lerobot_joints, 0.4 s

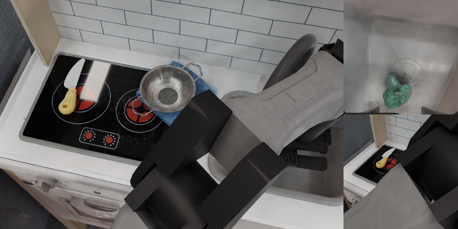R joints -38 153 132 -68 -7 45, 408 -254 -16, 8 8 -99, -99 -13 -9, 70. Camera 103 -165 597, 47 10 -88, 21 -98 0
{"j1.pos": -38.0, "j2.pos": 153.0, "j3.pos": 132.1, "j4.pos": -68.4, "j5.pos": -6.8, "j6.pos": 44.5, "grip.pos": 94}

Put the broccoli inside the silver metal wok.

{"j1.pos": -37.6, "j2.pos": 154.0, "j3.pos": 130.5, "j4.pos": -62.7, "j5.pos": -5.1, "j6.pos": 43.9, "grip.pos": 96}
